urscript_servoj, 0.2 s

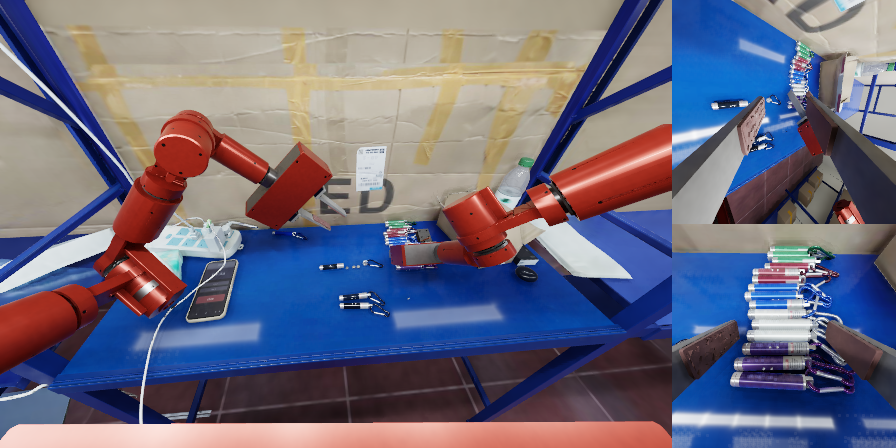R joints 36 97 -47 -100 66 44 117, 546 -199 20, 70 7 -71, 10 -100 0, 90. L joints -153 -97 134 -97 -52 92 -88, 523 4 153, 25 -66 -71, 11 -71 70, 42. Torso joints 557. Base. Head 0 38. Camera 107 2 462, 79 -1 -62, 0 -100 0
servoj([0.6325, 1.6914, -0.8212, -1.7402, 1.1511, 0.7660, 2.0376]) # right
rq_move(12) # right
servoj([-2.6790, -1.6975, 2.3445, -1.6924, -0.9001, 1.6080, -1.5408]) # left
rq_move(142) # left
set_torso([0.557])
set_base([0.000, 0.000, 0.0000])
set_head([-0.0001, 0.6632])

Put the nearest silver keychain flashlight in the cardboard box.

servoj([0.6224, 1.6894, -0.8193, -1.7371, 1.1388, 0.7716, 2.0392]) # right
rq_move(13) # right
set_base([0.000, 0.000, 0.0003])
